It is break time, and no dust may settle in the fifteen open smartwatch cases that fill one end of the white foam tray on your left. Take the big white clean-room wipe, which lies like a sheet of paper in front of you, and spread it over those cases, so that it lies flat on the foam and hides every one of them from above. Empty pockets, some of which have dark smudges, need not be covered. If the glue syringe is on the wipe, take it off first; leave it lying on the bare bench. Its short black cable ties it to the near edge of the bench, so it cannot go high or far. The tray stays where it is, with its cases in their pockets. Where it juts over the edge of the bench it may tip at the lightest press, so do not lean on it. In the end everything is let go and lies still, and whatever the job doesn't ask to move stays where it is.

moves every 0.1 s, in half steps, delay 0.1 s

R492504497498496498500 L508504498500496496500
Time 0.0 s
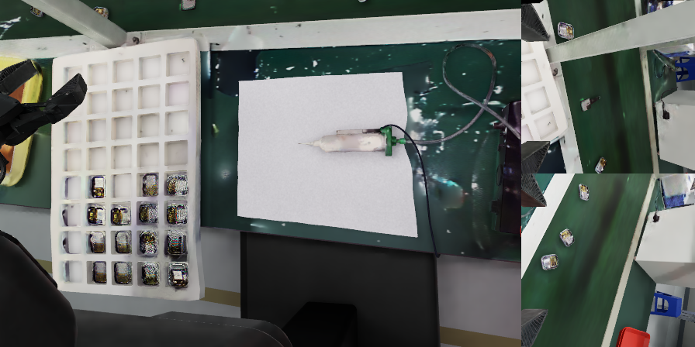C571 R564621305470555578593497537108e533616194 L374628306526560576595497469109e375615187

R484508493498492496500 L516510493500494494500
R465518484494484492500 L535520486497488486492
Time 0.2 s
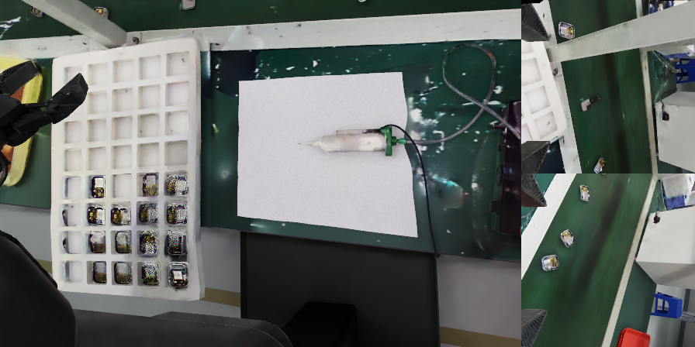C571 R563622305469556577592497539108e533616194 L375629306526560576596495471109e377616186

R450526477491478489500e523480454 L547528481495482480492
R440530472489474485492e531472446 L559534476494478476486
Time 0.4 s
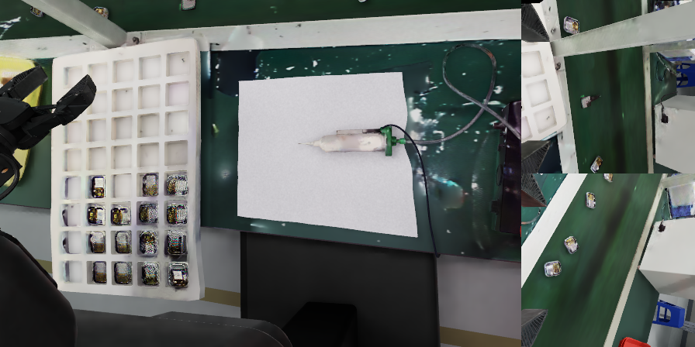C571 R558624303466559573588494546108e535614190 L380632304525559577597488478104e386617184

R438536468487474485492 L560536474494478476489e553484449
R454526477491480491493 L547526479497486482493e511480451
